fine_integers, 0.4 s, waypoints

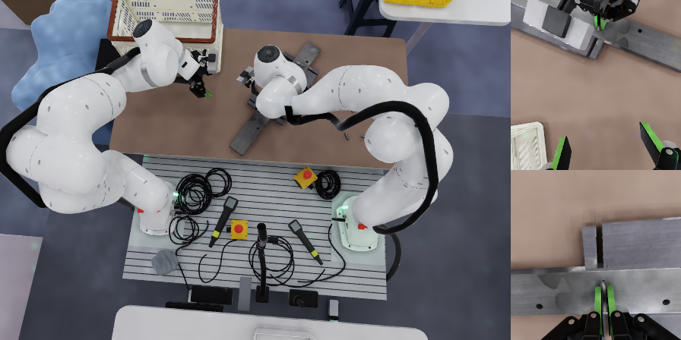R 380 3 30, -1 -1 -100, 86 -51 -1, 8. L 402 221 138, 3 -42 -91, -100 -7 1, 88. Camera -184 13 1182, 25 1 -97, 7 -100 1
37999,321,3015,-27264,-15606,165,809,40244,22063,13774,20609,-19106,4451,8760

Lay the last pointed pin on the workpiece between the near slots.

37985,429,2713,-27273,-15587,124,313,40245,22060,13772,20609,-19106,4450,8760
